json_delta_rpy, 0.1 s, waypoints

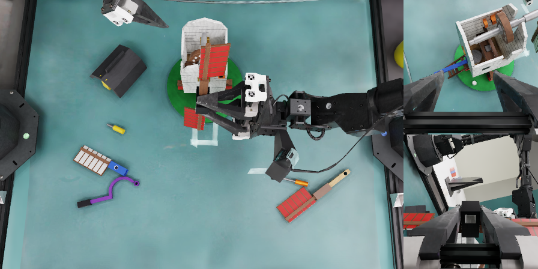R 11 -1 211, 4 100 7, 22 -8 97, 22. L 187 60 224, -25 -66 -71, -93 36 -1, 60. Camera -165 -11 786, 22 2 -98, 1 -100 -2

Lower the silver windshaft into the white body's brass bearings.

{"right": {"position": {"x": -2.0, "y": -0.9, "z": -3.9}, "rotation": {"roll": -0.1, "pitch": -0.8, "yaw": 0.5}, "grip": 0.00}, "left": {"position": {"x": -0.1, "y": 0.0, "z": 0.0}, "rotation": {"roll": -0.1, "pitch": 0.1, "yaw": 0.1}, "grip": 0.91}}
